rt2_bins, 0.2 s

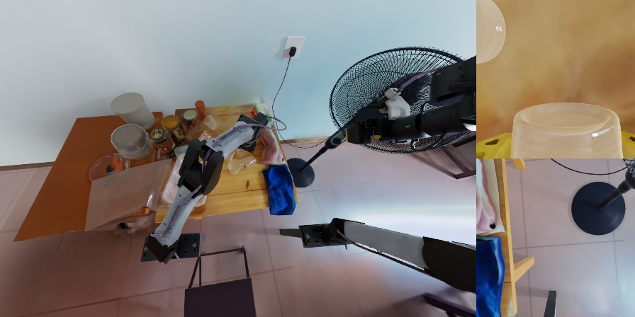R 277 -352 309, 43 2 -90, 1 -100 -2, 94. L 435 3 31, 32 9 -94, -36 -91 -21, 54. Camera 46 73 638, 46 -6 -89, -6 -100 3

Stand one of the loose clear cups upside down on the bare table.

0 128 128 128 128 128 128 0 129 129 129 128 128 128 121
